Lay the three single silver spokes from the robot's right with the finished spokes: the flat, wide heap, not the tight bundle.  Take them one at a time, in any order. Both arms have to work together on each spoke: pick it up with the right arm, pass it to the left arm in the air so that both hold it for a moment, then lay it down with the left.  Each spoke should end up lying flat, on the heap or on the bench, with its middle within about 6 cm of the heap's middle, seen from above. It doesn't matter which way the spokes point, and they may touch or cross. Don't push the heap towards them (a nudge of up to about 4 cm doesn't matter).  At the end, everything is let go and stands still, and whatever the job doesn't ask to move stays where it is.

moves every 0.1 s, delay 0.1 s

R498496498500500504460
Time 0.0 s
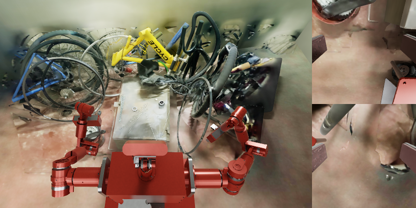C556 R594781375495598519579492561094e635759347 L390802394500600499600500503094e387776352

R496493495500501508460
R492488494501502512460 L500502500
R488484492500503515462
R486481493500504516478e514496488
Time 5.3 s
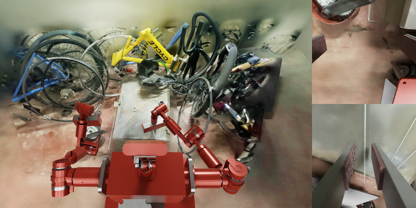C556 R496828403497600506593501536020e551758357 L390802394500600499600500503094e387776352

R499502500500500499500
hold
R499501500
R500503500
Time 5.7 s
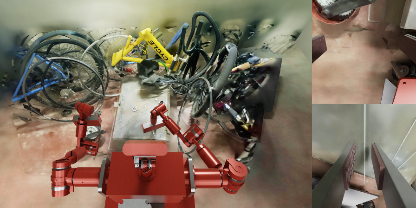C556 R496829403498600505594500535020e550757357 L390802394500600499600500503094e387776352

R500502500
R500502500
R500503500
R500503500
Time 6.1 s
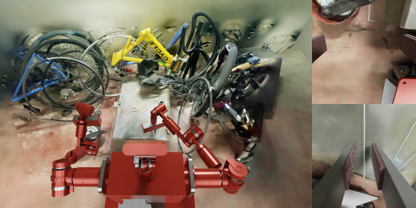C556 R496830404498600506594500535020e550757357 L390802394500600499600500503094e387776352

R500502499
R500502500
R500503500
R500502500
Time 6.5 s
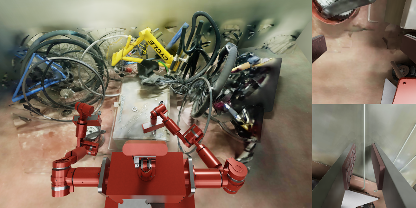C556 R496831403498600506594500535020e549757356 L390802394500600499600500503094e387776352

hold
R500502500
R500502500
R500502500e501497503
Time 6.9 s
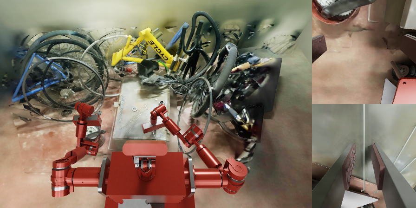C556 R496831404498600506594500535020e549757356 L390802394500600499600500503094e387776352

R500503500e501497503
R500503500
R500502500
R500502500
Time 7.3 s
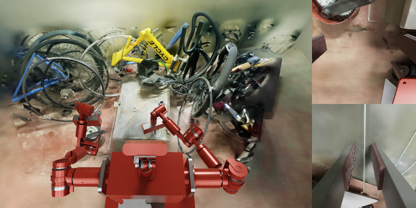C556 R496833403498600506593500536020e550757357 L390802394500600499600500503094e387776352

R500502500
R500502500
R500503500
hold
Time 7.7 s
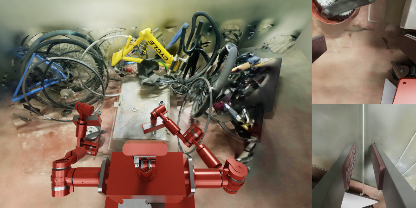C556 R496833404498600506593500536020e550757357 L390802394500600499600500503094e387776352

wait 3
R500499500
R501498500
hold
hold
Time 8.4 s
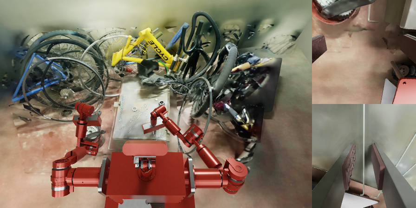C556 R496833404498600506593500536020e550757357 L390802394500600499600500503094e387776352

R500501500
R500501500500500500480
R500500500500500500480
hold
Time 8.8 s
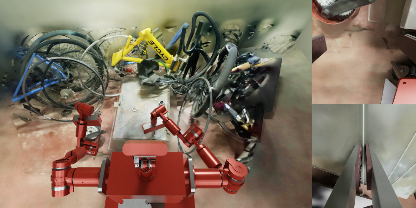C556 R496833404498600506593500536003e550758357 L390802394500600499600500503094e387776352

hold
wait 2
R501491497
R502482495
R500489497
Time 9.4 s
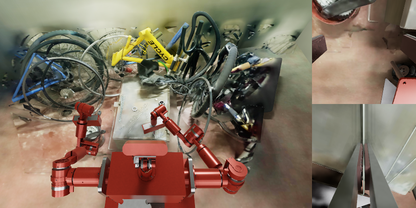C556 R497831403498600506593499536002e551758357 L390802394500600499600500503094e387776352

hold
hold
hold
R497497500500502502499e501501500
R488489502500508507499e503502500
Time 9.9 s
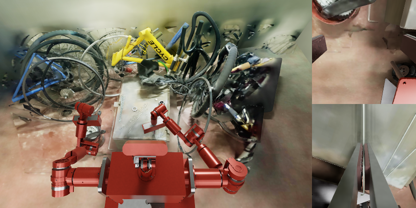C556 R497829402498600506593500536002e552758357 L390802394500600499600500503094e387776352

R478478505500515513499e505503501
R473468508500520517499e507504501
R475461513499522519499e508505500
R479457516498523520499e508505500
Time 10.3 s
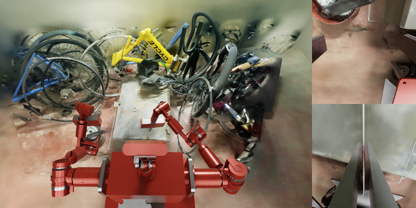C556 R487818405479597509597520511002e554760357 L390802394500600499600500503094e387776352

R486459517498522519499e509505500
R492466515498518515499e507504500
R497479509498511509499e504502500
R499492504499503503499e501500500
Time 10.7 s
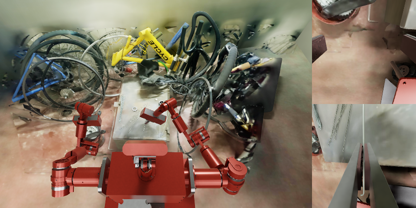C556 R482802411459590515588544483002e557761358 L390802394500600499600500503094e387776352

hold
hold
hold
hold
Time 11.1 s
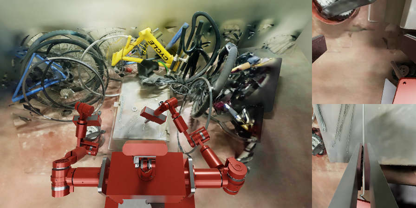C556 R481801412457589515587545480002e557761358 L390802394500600499600500503094e387775352

L504500503500501499500e501499501
L514501512501503498500e503497504
L528503522502506496500e506494507
L542503531503509493500e509491511
L555503536504510491500e511487514
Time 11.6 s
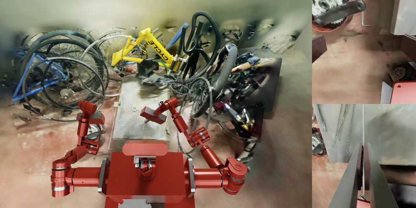C556 R481801412457589515587545480002e557761358 L400804403506600502600494495094e390773355

L566502537503511490500e513484516
L575501534503511488500e515481518
L581500531503509487500e516479517
L583499526501508487500e517477518
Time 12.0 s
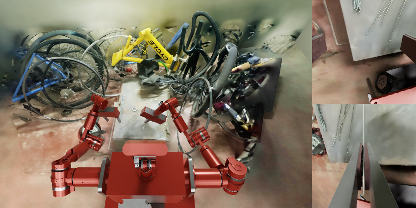C556 R481801412457589515587545480002e557761358 L433805418524597504595477479094e396765362

L581497521500506487500e518475517
L576497517500503487500e517475515
L569496515500500489500e516476513
L560496514500498490500e516476512
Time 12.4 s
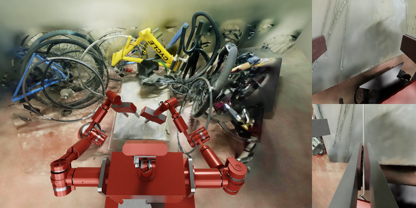C556 R481801412457589515587545480002e557761358 L466804426542591502588460474094e403755368

L550496513500497491500e514478510
L539497512499496493500e513480508
L529497512500496495500e512482506
L520497510501497496500e508488504
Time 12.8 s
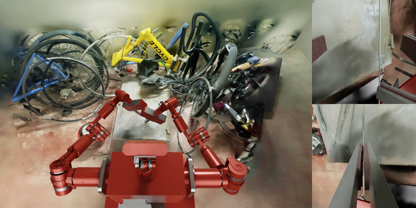C556 R481801412457589515587545480002e557761358 L482803431551586504584451478094e408747372

L511498506500498498500e505493502
L504499502e502497501
hold
hold
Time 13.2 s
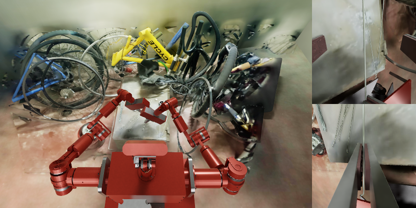C556 R481801412457589515587545480002e557761358 L487802433553585505584449480094e410744373

hold
hold
L500500500500500500460
L500500500500500500460
L500500500500500500460
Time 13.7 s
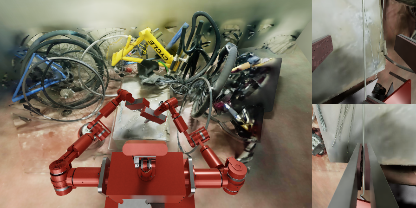C556 R481801412457589515587545480002e557761358 L487802433553585505584449480058e410744373

L500500500500500500460
L500500500500500500460
L500500500500500500477
hold
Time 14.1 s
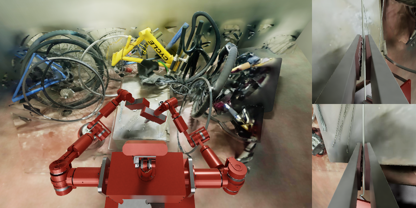C556 R481801412457589515587545480002e557761358 L487802433553585505584449481002e410744373

hold
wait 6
R500500500500500500519
R500500500500500500519
R501500500500500500510
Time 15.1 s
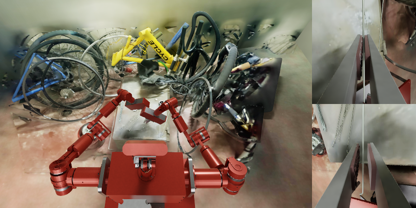C556 R481801412457589515587545480015e557761358 L487802433553584505583449480002e410744373

R500500500
hold
hold
hold
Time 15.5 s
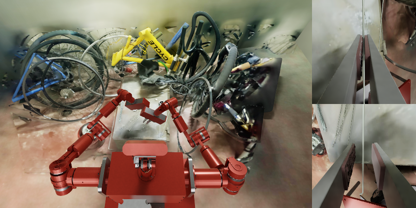C556 R481801412457589515587545480020e557761358 L487802433553584505583449480002e410744373

hold
hold
hold
hold
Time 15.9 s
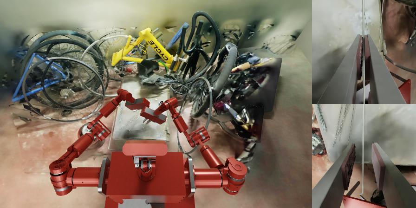C556 R481801412457589515587545480020e557761358 L487802433553584505583449480002e410744373

L494509503502501502499e499502500
L477530510505504508499e498503499
L459549516509509514499e499502500
L445557518510511518499e498503500
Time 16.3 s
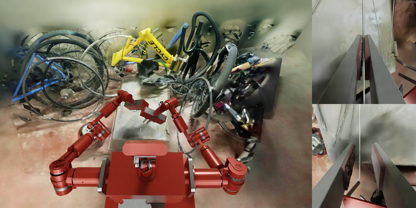C556 R481801412457589515587545480020e557761358 L481810436547588508586457473002e410745372

L446550515508510517499e500502500
L463531509505507511499e500501500
L486511503502503505499e500500500
L498501501
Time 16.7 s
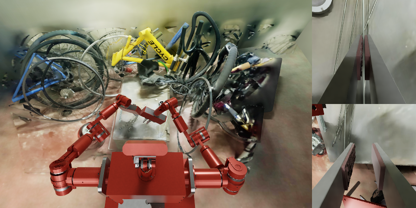C556 R481801412457589515587545480020e557761358 L462828441529595512589478459002e409746372

hold
hold
hold
L500503499
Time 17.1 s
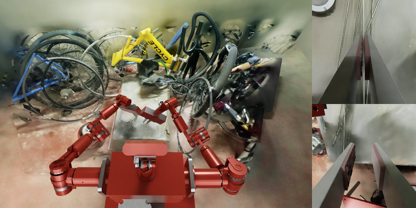C556 R481801412457589515587545480020e557761358 L462828441528595512589479459002e409745372

L501507499500500499499
L501504500500500499514
L500501500500500500512
L500500500500500500506
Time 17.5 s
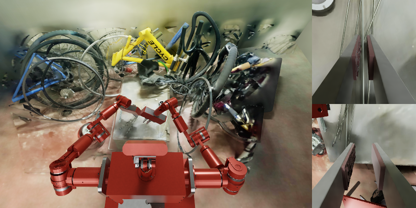C556 R481801412457589515587545480020e557761358 L461830441528595513589479459011e409746372

hold
hold
hold
L507489497499498497500
L514478494498496494500
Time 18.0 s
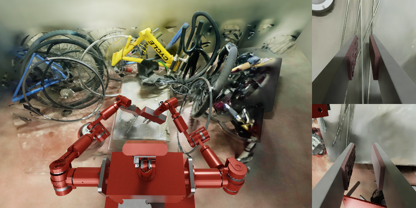C556 R481801412457589515587545480020e557761358 L462829441529595513588478459014e409746372

L520470491497493490512
L526464490497491487512
L529464488497491487512
L529465487497491487509
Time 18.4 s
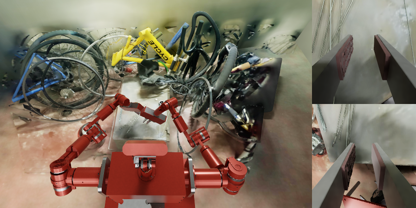C556 R481801412457589515587545480020e557761358 L473815437543589513588462470028e403750371

L524471490498493489500e488506498
L518478492499494491500e489504498
L509488496500497495500
L502498499
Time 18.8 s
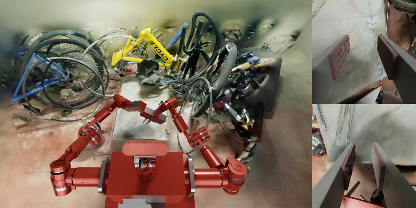C556 R481801412457589515587545480020e557761358 L482803433555582516583448480034e398753370

hold
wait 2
R506511499500499496500e500501500
R521537498500494486500e500500500
R541561498499489476500e499497502
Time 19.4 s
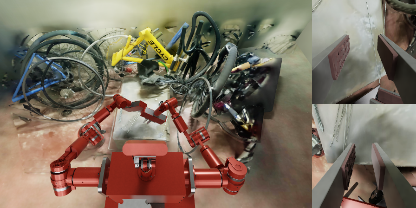C556 R485808412465593514592537484020e557761358 L483803433555582516583448480034e398753370

R556567498497488472500e498496503
R559556498497490475500e498497502
R542532500498493484500e500498501
R517511500499497494500e499498501
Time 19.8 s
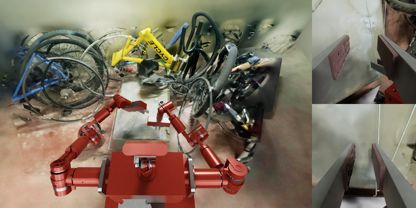C556 R507831410497600507600503498020e557760358 L483803433555582516583448480034e398753370

R502501500
hold
hold
hold
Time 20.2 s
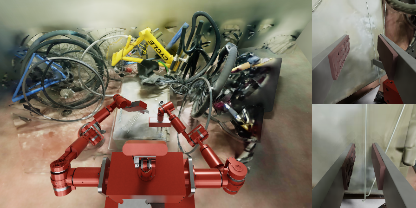C556 R508832411498600507600502499020e557760358 L483803433555582516583448480034e398753370

hold
R501501500499501499500
R501502500
R501502500
R501501500499500499500
R500502500
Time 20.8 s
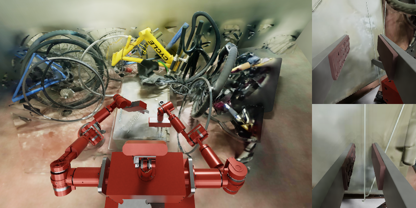C556 R509832410500600505600500498020e556759359 L483803433555582516583448480034e398753370

R499502500
R500502500
R500502500
R500502500
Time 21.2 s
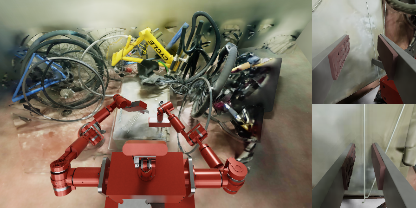C556 R509833411500600505600500498020e555758359 L483803433555582516583448480034e398753370

R500502500
R500502501
R500503500
R500503500
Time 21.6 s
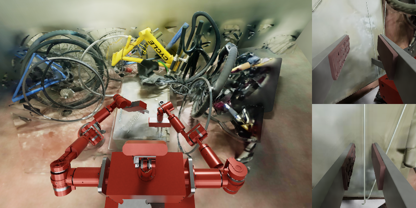C556 R509833411500600505600500498020e555758359 L483803433555582516583448480034e398753370

R500500500
R500500500
R501502497
R500500499
